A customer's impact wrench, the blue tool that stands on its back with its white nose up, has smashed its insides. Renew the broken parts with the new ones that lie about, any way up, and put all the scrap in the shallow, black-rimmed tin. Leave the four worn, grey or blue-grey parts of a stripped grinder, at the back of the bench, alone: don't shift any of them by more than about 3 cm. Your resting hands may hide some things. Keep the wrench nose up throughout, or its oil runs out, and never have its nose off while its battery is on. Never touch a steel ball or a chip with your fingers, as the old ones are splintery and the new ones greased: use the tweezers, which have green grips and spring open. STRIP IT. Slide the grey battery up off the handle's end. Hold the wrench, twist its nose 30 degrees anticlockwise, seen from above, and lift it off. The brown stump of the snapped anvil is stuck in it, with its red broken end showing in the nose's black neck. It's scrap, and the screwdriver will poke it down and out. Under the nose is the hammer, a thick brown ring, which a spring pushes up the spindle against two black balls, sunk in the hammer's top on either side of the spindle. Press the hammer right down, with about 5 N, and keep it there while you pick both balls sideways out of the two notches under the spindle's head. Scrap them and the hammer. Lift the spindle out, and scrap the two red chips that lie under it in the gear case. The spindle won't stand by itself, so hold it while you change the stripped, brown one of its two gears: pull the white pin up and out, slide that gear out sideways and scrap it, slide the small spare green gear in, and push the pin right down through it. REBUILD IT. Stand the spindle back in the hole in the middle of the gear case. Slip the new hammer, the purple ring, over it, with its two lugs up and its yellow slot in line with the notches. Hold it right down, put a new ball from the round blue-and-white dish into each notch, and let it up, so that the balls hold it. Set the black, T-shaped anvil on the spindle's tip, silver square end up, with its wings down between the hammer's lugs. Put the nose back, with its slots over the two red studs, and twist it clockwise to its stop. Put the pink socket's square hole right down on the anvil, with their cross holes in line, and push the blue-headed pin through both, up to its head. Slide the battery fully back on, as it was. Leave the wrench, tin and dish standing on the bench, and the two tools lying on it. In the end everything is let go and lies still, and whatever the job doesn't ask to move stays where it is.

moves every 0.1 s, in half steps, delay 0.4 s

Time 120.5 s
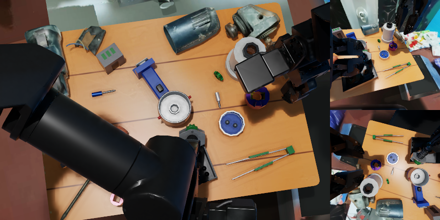C579 R556726307496600498456500590033e603608259 L514726271521581554502555417007e443634274

R495500514500478500500
R497500512500478500500 Le494512494
R496500510500482500500 Le494514494
R500500508500492500500
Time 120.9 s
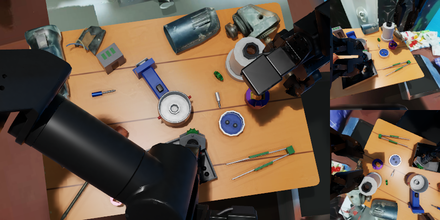C579 R556726310496600497442500581033e603610259 L514726270521581555502556417007e444636274

hold
hold
hold
hold
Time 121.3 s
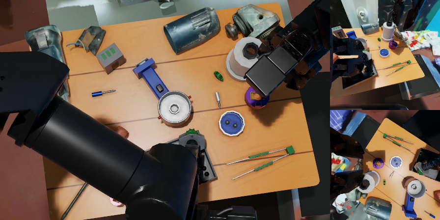C579 R555726312496600496431500573033e601610260 L514727270521581555502556417007e443637273

hold
hold
L498484502486498499493
L496468506470494499493
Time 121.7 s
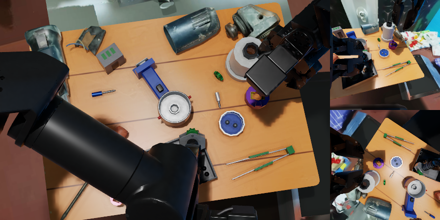C579 R555726312496600496431500572033e601610260 L514727270521581555502556417007e443637273

L497456522466492497493
L495456530466492495493
L488462537466492495493e448462500
L486466541466492495493e454470496
L486472541466490495493
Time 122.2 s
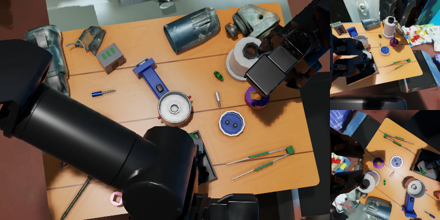C579 R555726312496600496431500572033e601610260 L513724269520588542504542410007e439632274

L486474543466490495493
L484478543466492495493
L482480545466492493493
L482484543466490493493
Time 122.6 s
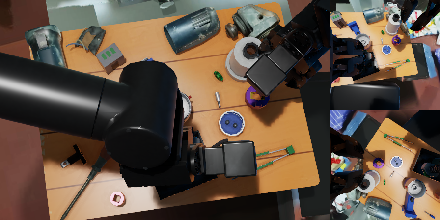C579 R555726312496600496431500572033e601610260 L511718273520596521508520402007e431625275

L480486545466490495493
R492472500 L482490539470492495493
R484442503 L483494533476494495493
R478426509 L485496525476496495493
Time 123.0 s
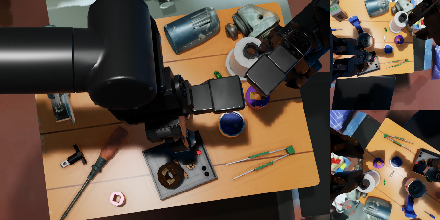C579 R555726312496600496431500572033e601610260 L507714281524597493514489402007e425620274

R468430511 L485498525478496497493
R458438510 L485500527480494497493
R450438512 L485500523478494495493
R464456510 L489500517486496497493
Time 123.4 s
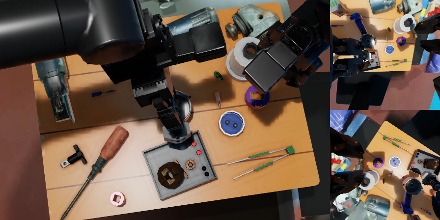C579 R553719312497600495431501572033e601607260 L504712287529592473518467407007e425618274

R454486512e481506513 L487502519484496497493
R440508511e465522522 L487500517478496495493
R430514511 L481506523478496497493
R452536510 L481510515478496495493
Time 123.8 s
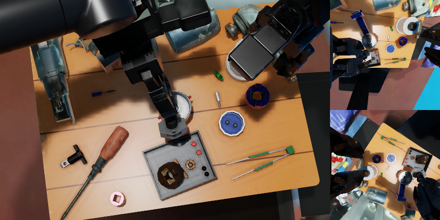C579 R546708313496600496431501572033e599602261 L501712291533586460520453414007e428618275

R470560509 L480512511478496495493e526534501
R480574505 L478516509476494495493
R488552503 L492512504484496495493
R494552502 L496508500494498498493
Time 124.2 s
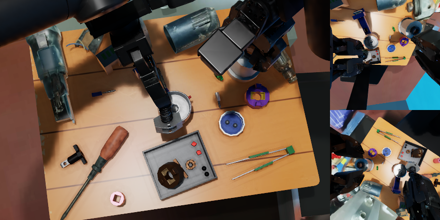C579 R536708315496600496431500572033e593604264 L499712295536579451520441421007e432619276

R496558506
R498564498
R500552500e492542498
R500532502e498530498
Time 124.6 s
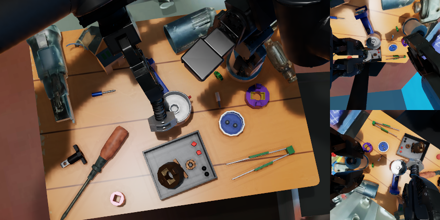C579 R530719316496600496431500572033e586611267 L495714297541570441520430431007e437625276

R496526500
R498524502
R498524500
R500520502
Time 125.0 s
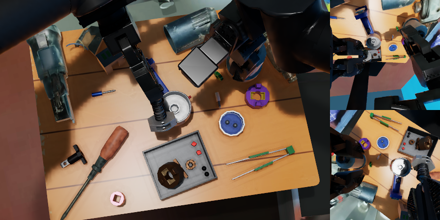C579 R530731316497600496431500572033e583619268 L495714297541569441520430431007e437625276

R500516502
R502514502
R502514502
R502514502
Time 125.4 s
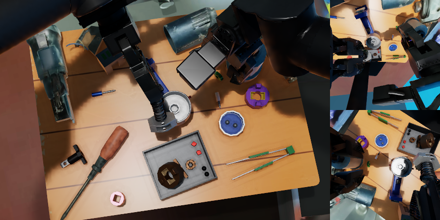C579 R529735316496600496431500572033e582622268 L495714297541569441520430432007e437625276

R502514502e504518496
R502508502e506514496
hold
hold
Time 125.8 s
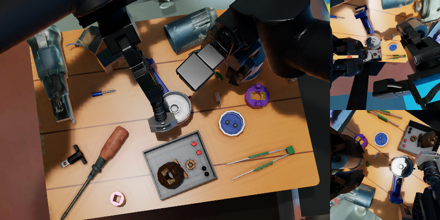C579 R529738316496600496431500572033e580624268 L495714297541569441520430432007e437625276

hold
hold
hold
hold
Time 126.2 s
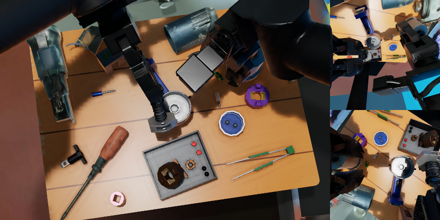C579 R529740316496600496431500572033e580627267 L495714297541569441520430432007e437625276

R500516500
R500530498
R498530494500502500500
R498526494
R498522498
R498522498
R500518498e500522494
R498514498e504520494
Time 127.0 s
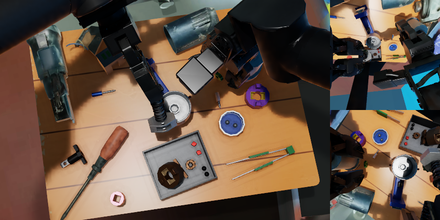C579 R529744316496600496432500573033e579630267 L495714297541569441520430432007e437625276

R496512494
R496512498
R496514498
R496510498
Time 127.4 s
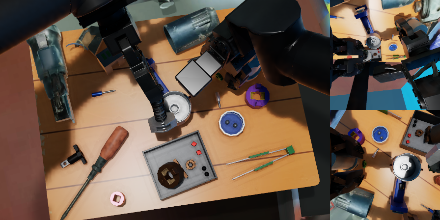C579 R529748317497600497432500573033e578633266 L495714297541569441520430432007e437625276

R498506498500498502477
R498502498500498502477
R500502498500500500482
R500502498500500500487
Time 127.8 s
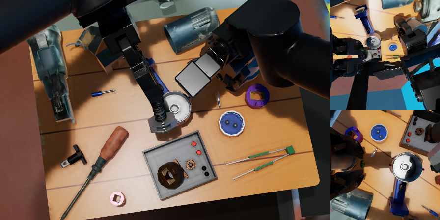C579 R529750316497600496432500573033e577635266 L495714297541569441520430432007e437625276

R500502498500500500487
R498502498500500500487
hold
hold
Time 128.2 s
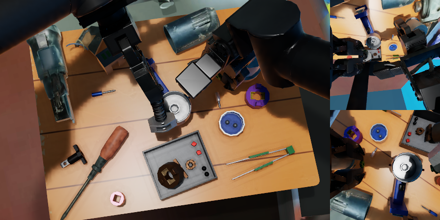C579 R529750316496600497432500573024e578635266 L495714297541569441520430432007e437625276

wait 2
R500482498
R500464498
R496450496498512504490
R488450491494524508490
R483456483492530510490
R481462479493532512490
R481464475495534514490
R479466475495534514490
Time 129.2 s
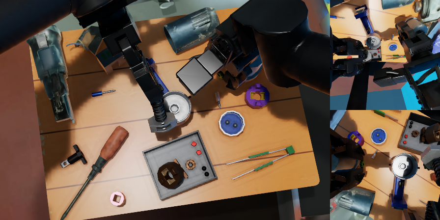C579 R529745316495600496434500575024e581632266 L495714297541569441520430432007e437625276

R477466471495534514490
R477468471495534514490e537514478
R479470469497534514490e537518476
R473472467497534516490
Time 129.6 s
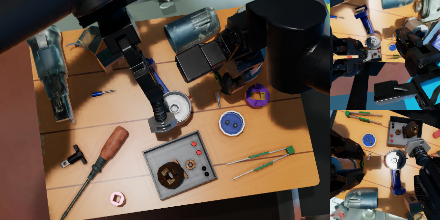C579 R527737311485599493457500590024e589629264 L495714297541569441520430432007e437625276

R475470469499532516490
R477470471499534514490
R477470469499534514490
R475470469501534516490
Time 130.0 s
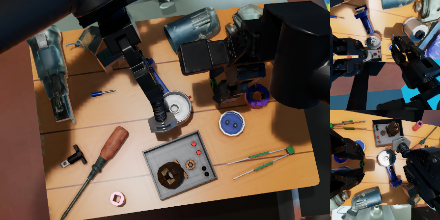C579 R524731306474597496482500598024e596631260 L495714297541569441520430432007e437625276

R477472469503534516490
R477472469503534516490
R475472469503534516490
R477472469503534514490
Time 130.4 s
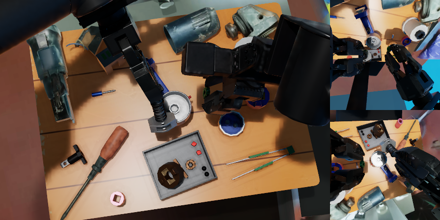C579 R520726301466594502504500600024e601634255 L495714297541569441520430432007e437625276

R477474469505534514490
R479474471507534516490e504564446
R479476469507534514490
R477478467507534514490
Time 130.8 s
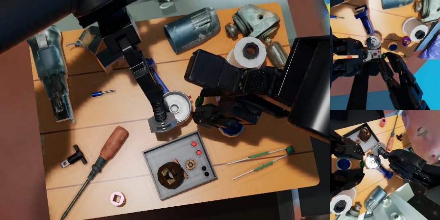C579 R516721296458590514530499595024e606642248 L495714297541569441520430432007e437625276

R473478467507534514490
R475480467509536514490
R473480467509534514490
R470484461509534512490e486540447
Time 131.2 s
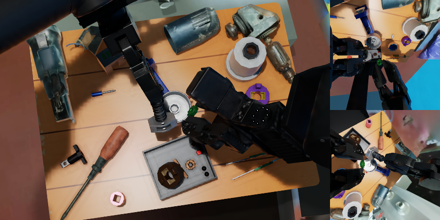C579 R512716289456585531556499583024e607655236 L495714297541569441520430432007e437625276

R468490463509534512490
R462496460509532512490
R475500471504518508490
R477510477502516506490
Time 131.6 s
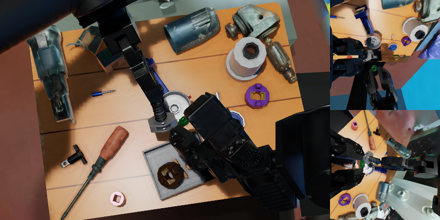C579 R509712284460578548575498566024e605665225 L495714297541569441520430432007e437625276

R486514495508524504490
R477520483504520506490
R485522489502516504490
R494518498502514504490
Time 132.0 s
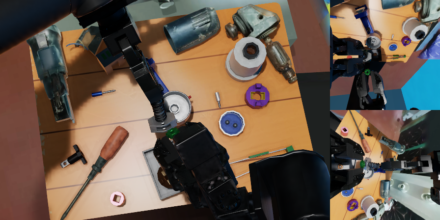C579 R504711280467573560587499550024e600672216 L495714297541569441520430432007e437625276

R496516500502512504490
R494514500502512502490e479516473
R492514500502512502490e475516471
R496514500502512502490
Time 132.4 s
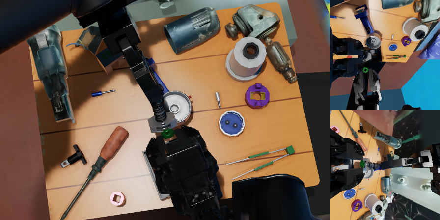C579 R501714279474569567593499537024e595677209 L495714297541569441520430432007e437625276

R500510500502506502490
R498506498
hold
hold
